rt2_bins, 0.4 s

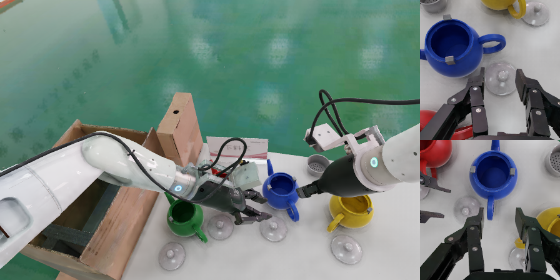R 551 -30 172, 31 30 -90, 60 -80 -6, 40. L 505 64 116, 28 -64 -72, -91 -41 0, 39. Camera 204 34 734, 60 29 -75, 30 -95 -13

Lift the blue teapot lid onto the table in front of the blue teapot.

1 128 128 128 128 128 128 151 128 128 128 128 128 128 152
